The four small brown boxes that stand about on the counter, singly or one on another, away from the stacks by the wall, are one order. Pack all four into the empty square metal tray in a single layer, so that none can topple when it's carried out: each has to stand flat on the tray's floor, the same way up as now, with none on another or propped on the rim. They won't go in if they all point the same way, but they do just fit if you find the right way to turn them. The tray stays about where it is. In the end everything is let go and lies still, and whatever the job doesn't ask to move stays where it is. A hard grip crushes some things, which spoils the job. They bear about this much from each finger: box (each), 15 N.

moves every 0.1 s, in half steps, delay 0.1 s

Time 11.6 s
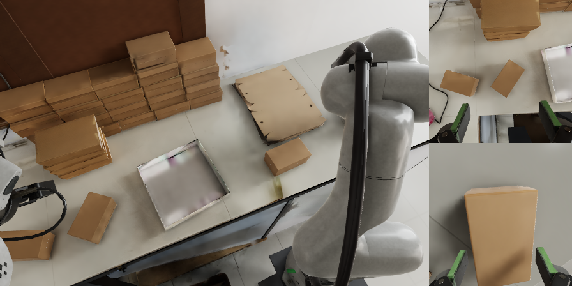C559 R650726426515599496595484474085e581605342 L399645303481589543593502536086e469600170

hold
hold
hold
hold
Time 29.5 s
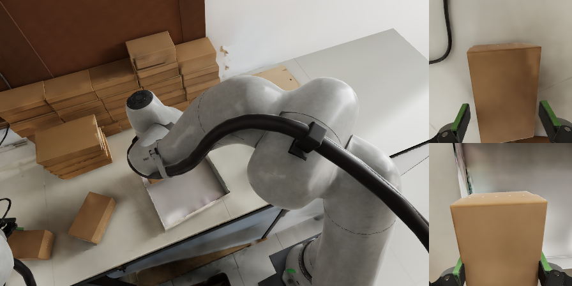C559 R454723360502600499549498413078e533590305 L348728292499599516496484599086e420580247

R463540515 L498516521
R460538517 L496518520496500500500
R457538518 L495520517494500499500
R462542518 L493522512489500500500
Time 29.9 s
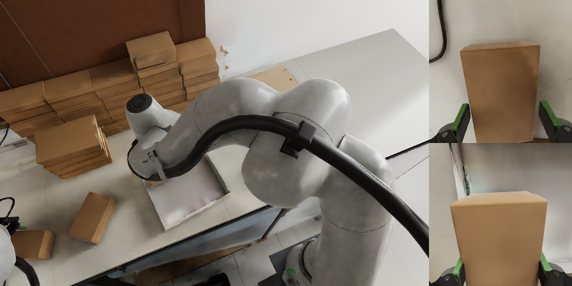C559 R453726359502600498549498413078e531592307 L349729293500599515497485599086e419581249

R467544516 L492524508485498500500
R469544515 L492526503480498500500
R472542514 L491526500477498499500
R472536514 L492522499479498498500
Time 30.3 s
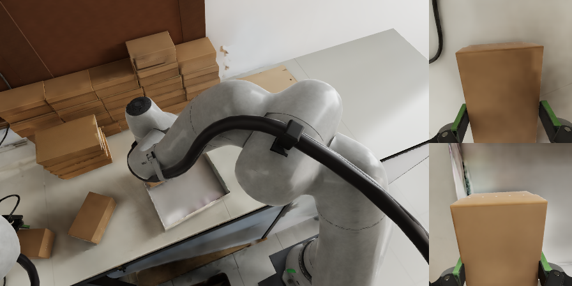C559 R452730360502600498549498413078e529594308 L349732294499600509497491600086e418582253

R473530512 L494520498479498498500
R473524512503500503507 L495514496486498496494
R475520513503500503507 L497510497489496495494
R475516513503500503505 L497506497493496497495
